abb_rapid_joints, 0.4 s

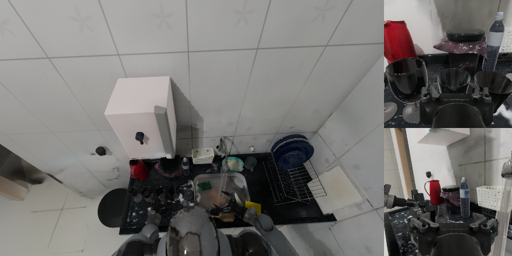R joints -115 42 38 116 39 15 -38, 306 -157 184, 59 80 -13, 79 -60 -10, 101. L joints 104 -43 -8 -121 -34 -3 -34, 391 225 83, 92 -8 -37, -9 -100 0, 69. Camera -60 -9 1326, 64 -1 -77, -4 -100 -2
T_ROB_R: MoveAbsJ [-114.9,41.8,38.0,116.1,39.3,14.7,-38.5], vmax, fine, tool0;
T_ROB_R: g_MoveTo 100.9;
T_ROB_L: MoveAbsJ [104.0,-43.0,-8.1,-121.0,-34.3,-3.5,-34.5], vmax, fine, tool0;
T_ROB_L: g_MoveTo 68.7;

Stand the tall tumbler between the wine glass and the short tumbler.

T_ROB_R: g_MoveTo 101.4;
T_ROB_L: MoveAbsJ [104.1,-42.9,-8.1,-121.0,-34.0,-3.2,-34.6], vmax, fine, tool0;
T_ROB_L: g_MoveTo 79.4;
